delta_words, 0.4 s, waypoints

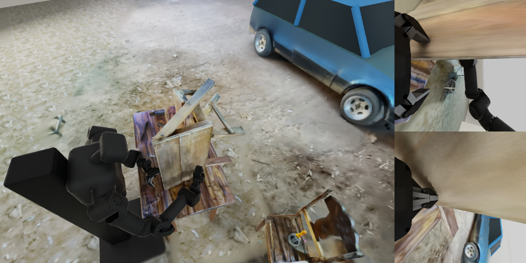R 33 1276 704, 20 42 88, 97 0 -22, 0. L -242 1239 576, 73 20 -65, -67 0 -75, 107. Camera 1431, 0 76 65, 100 0 0

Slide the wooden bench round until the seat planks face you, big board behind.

R right 4 up 16 away 16 tipaway 1 ccw 4 L right 38 up 19 near 38 tipnear 1 tipright 1
